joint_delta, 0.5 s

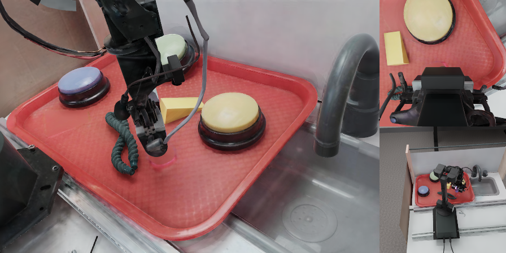R joints -28 -8 48 -1 49 6, 179 -98 64, 0 0 -100, -55 -83 0, 18. Camera 24 -367 302, 47 61 -63, 68 -71 -18

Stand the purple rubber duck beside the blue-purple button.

R577508499500498570487
